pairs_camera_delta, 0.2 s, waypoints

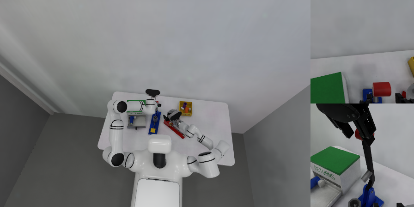R 95 97 1355, -43 -28 86, 84 -46 27, 35. L 7 8 1283, 10 -1 99, 98 16 -10, 46. Camera 1379, 0 -51 -86

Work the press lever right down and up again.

R: position x=+0 y=+0 z=+0 grip=+1 | L: position x=+2 y=+1 z=+21 rotation rx=-0.5 ry=-0.2 rz=-0.3 grip=-1
